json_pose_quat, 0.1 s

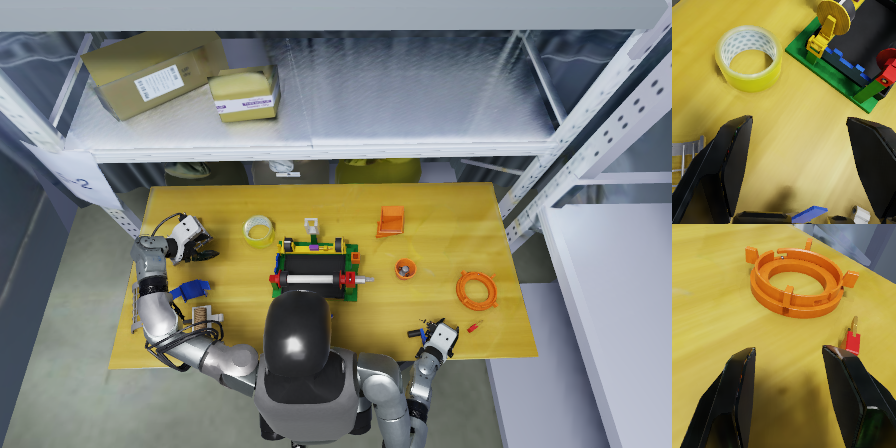R 149 -376 66, 75 -59 -32, -59 -80 10, 36. L 327 277 198, 37 -63 -68, -82 -57 9, 55. Camera -82 -38 1116, 46 -2 -89, 0 -100 2
{"right": {"position": [0.149, -0.376, 0.066], "rotation": [0.218, 0.780, -0.226, 0.541], "gripper": 0.036}, "left": {"position": [0.327, 0.277, 0.198], "rotation": [0.218, 0.822, -0.408, 0.333], "gripper": 0.055}}

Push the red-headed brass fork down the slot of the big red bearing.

{"right": {"position": [0.139, -0.402, 0.058], "rotation": [0.230, 0.776, -0.315, 0.496], "gripper": 0.038}, "left": {"position": [0.328, 0.277, 0.198], "gripper": 0.054}}
